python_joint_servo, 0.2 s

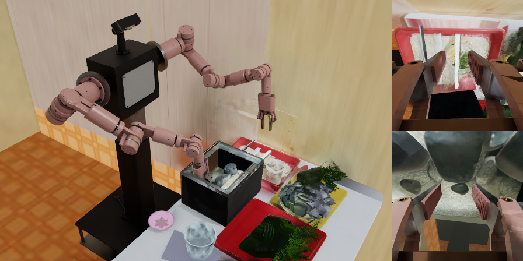R joints -38 112 104 -26 -11 67 26, 444 -39 38, 7 13 -99, -4 -99 -14, 48. L joints 11 101 -119 -48 26 113 -92, 551 393 211, 12 -1 -99, 99 -2 12, 34. Camera 1201 -1240 1365, -46 69 -56, 83 56 0
right.servo_j([-0.667, 1.950, 1.811, -0.454, -0.190, 1.171, 0.456])
right.gripper.move(0.048)
left.servo_j([0.191, 1.761, -2.083, -0.830, 0.448, 1.965, -1.614])
left.gripper.move(0.034)

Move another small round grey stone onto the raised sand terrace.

right.servo_j([-0.666, 1.951, 1.820, -0.452, -0.199, 1.168, 0.455])
right.gripper.move(0.007)
